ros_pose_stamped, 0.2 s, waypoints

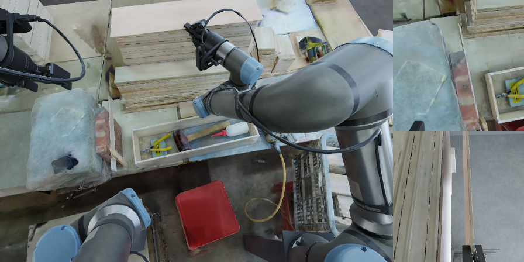R 732 90 421, 68 73 -1, 1 0 100, 4. L 387 418 500, 26 2 -96, 10 -99 0, 87. Camera 72 4 938, 42 5 -90, 6 -100 -3
right_pose: {position: {x: 0.7317, y: 0.0898, z: 0.4205}, orientation: {x: 0.260, y: 0.660, z: 0.657, w: 0.255}}
right_gripper: {position: 0.0043}
left_pose: {position: {x: 0.3869, y: 0.4175, z: 0.5004}, orientation: {x: -0.990, y: -0.051, z: -0.133, w: 0.005}}
left_gripper: {position: 0.0873}

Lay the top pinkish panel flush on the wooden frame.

right_pose: {position: {x: 0.7082, y: 0.0909, z: 0.4195}, orientation: {x: 0.261, y: 0.660, z: 0.657, w: 0.256}}
right_gripper: {position: 0.0001}
left_pose: {position: {x: 0.3869, y: 0.4173, z: 0.5005}, orientation: {x: -0.990, y: -0.050, z: -0.133, w: 0.005}}
left_gripper: {position: 0.0876}
